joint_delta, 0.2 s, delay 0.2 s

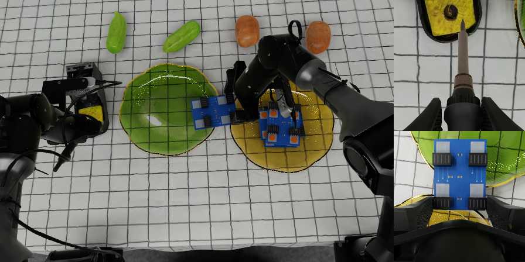R joints 27 119 -89 24 62 100, 343 -31 70, -8 35 -93, 99 13 -3, 76. L joints 6 75 -56 -3 63 4, 263 307 146, 19 0 -98, 2 -100 1, 26. Camera -1 26 861, 34 4 -94, -3 -100 -5

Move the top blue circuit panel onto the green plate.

R561572345485540592484 L500500500500500500474
